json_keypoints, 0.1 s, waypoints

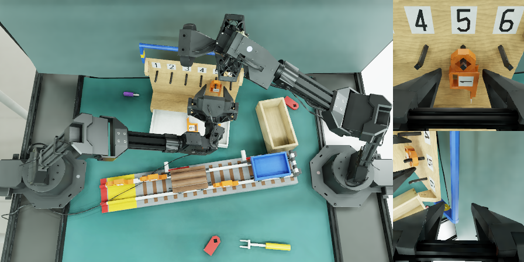R 263 -72 342, 50 -6 -86, 86 -10 51, 34. L 249 -48 161, 97 -12 -20, -12 -99 1, 52. Camera -198 26 1035, 33 -2 -94, -1 -100 1
{"right": {"points": [202.3, -65.0, 445.6, 240.0, -69.8, 328.6, 285.9, -74.9, 355.9]}, "left": {"points": [132.2, -33.1, 185.6, 244.4, -83.2, 161.4, 253.1, -12.1, 160.6]}}

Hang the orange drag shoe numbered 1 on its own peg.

{"right": {"points": [202.1, -65.8, 445.7, 239.9, -70.0, 328.7, 286.0, -75.1, 356.2]}, "left": {"points": [132.1, -34.4, 179.4, 244.2, -83.8, 154.6, 252.9, -14.6, 154.6]}}
